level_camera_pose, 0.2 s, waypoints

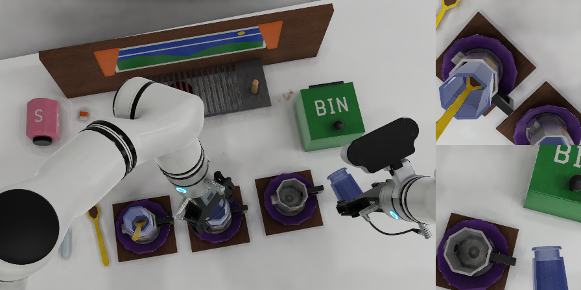R 232 861 173, -11 97 21, 90 0 44, 57. L -3 849 148, 21 97 -15, 58 1 82, 53. Camera 929, 0 96 29, 100 0 0
R558715293489597521590500544057 L499712287521597485558501582053

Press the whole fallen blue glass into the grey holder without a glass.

R558721293489597521590500544057 L498707288522596485558500582052
